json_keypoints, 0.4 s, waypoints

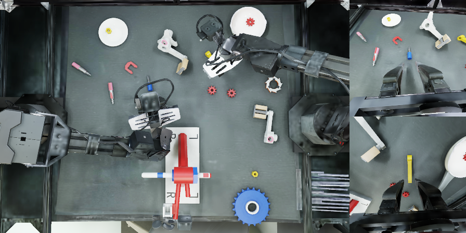R 190 -143 49, 8 7 -99, 59 -80 -1, 31. L 86 82 39, 75 18 -64, 23 -97 -1, 31. Camera -21 -3 832, 6 1 -100, 0 -100 -1
{"right": {"points": [180.7, -151.8, 168.2, 174.9, -123.0, 49.1, 205.3, -164.0, 48.6]}, "left": {"points": [-3.7, 60.8, 115.7, 91.7, 57.3, 38.6, 80.1, 107.4, 39.1]}}

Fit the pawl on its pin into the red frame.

{"right": {"points": [181.3, -154.3, 144.0, 175.2, -125.6, 24.7, 205.9, -167.9, 24.4]}, "left": {"points": [-3.7, 60.9, 116.4, 91.8, 57.1, 39.3, 80.0, 107.5, 39.7]}}
